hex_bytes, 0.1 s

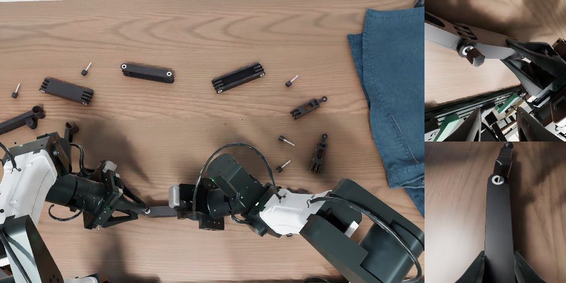R -85 878 159, -81 59 -3, -4 0 100, 19. L -168 803 145, 72 68 -12, 62 -55 56, 28. Camera 907, -2 94 34, 100 2 0

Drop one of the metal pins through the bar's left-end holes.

800800800800800800EEA80A806812844817765B0F
